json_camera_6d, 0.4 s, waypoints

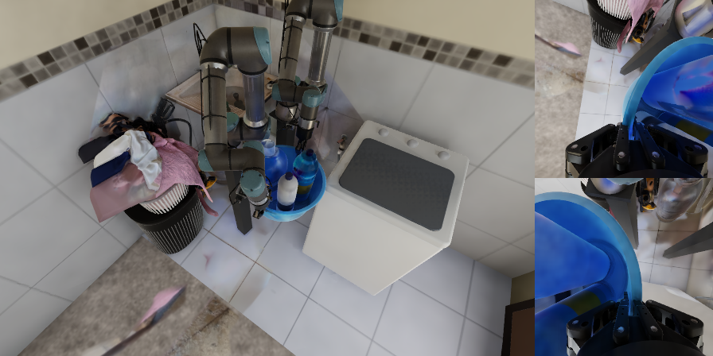R 158 -108 1236, -9 75 65, 41 -57 71, 7. L -10 127 1056, 12 37 92, 41 -87 29, 9. Camera 1001, 0 -61 -79
{"right": {"position": [0.158, -0.108, 1.236], "rotation": [-0.910, -0.326, 0.256, 0.406, -0.571, 0.713], "gripper": 0.007}, "left": {"position": [-0.010, 0.127, 1.056], "rotation": [-0.905, -0.338, 0.258, 0.407, -0.866, 0.291], "gripper": 0.009}}

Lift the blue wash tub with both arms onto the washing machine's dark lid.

{"right": {"position": [0.171, -0.125, 1.205], "rotation": [-0.910, -0.325, 0.256, 0.405, -0.570, 0.714], "gripper": 0.000}, "left": {"position": [0.002, 0.114, 1.022], "rotation": [-0.906, -0.333, 0.261, 0.404, -0.863, 0.302], "gripper": 0.000}}
